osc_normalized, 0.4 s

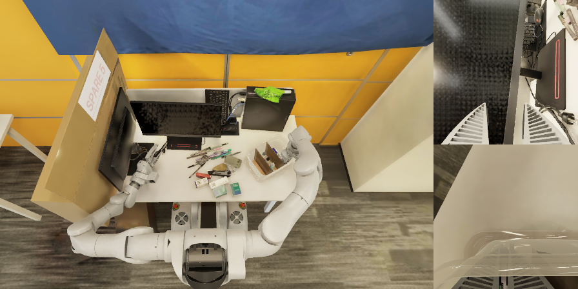R 541 -479 41, 4 1 -100, -49 87 -1, 9. L 592 287 148, 92 -39 -7, -14 -13 -98, 53. Camera -130 -25 1473, 49 -2 -87, -3 -100 1

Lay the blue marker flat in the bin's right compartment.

[0.000, 0.000, -0.031, 0.000, 0.000, 0.000, 0.94, 0.000, 0.000, 0.000, 0.000, 0.000, 0.000, 0.11]
